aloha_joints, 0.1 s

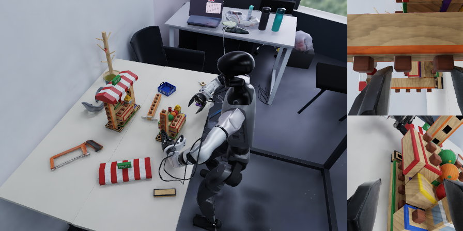R joints -23 -74 50 -7 18 -46 15, 209 -67 104, 27 95 -18, 82 -13 56, 49. L joints -58 74 -95 14 25 -20 58, 308 136 80, 66 -75 0, 0 0 -100, 45. Camera 13 864 972, 23 -68 -70, -95 -31 0
[-1.014, 1.290, -1.660, 0.238, 0.437, -0.340, 1.004, 0.55, -0.402, -1.290, 0.880, -0.124, 0.315, -0.801, 0.261, 0.60]

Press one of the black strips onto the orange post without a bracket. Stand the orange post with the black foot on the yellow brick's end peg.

[-1.015, 1.287, -1.661, 0.242, 0.440, -0.344, 1.003, 0.44, -0.402, -1.290, 0.880, -0.124, 0.315, -0.801, 0.261, 0.60]
